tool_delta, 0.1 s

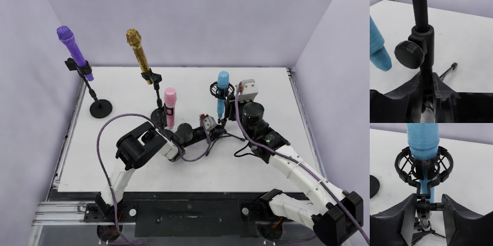R 170 689 505, -20 20 96, 98 2 20, 36. L 160 867 491, 92 -5 40, 40 -1 -92, 14. Camera 960, 0 86 51, 100 0 0

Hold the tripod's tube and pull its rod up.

R499499499501500498464 L503500500500502500486
